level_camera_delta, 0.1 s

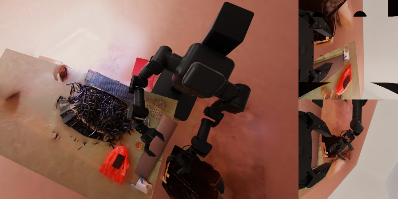R 84 856 -200, 63 43 -65, -55 -34 -76, 108. L 180 1032 -390, -54 54 -65, -78 -3 62, 108. Camera 1186, 0 98 18, 100 0 0

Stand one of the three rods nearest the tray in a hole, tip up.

R579531525498464512500
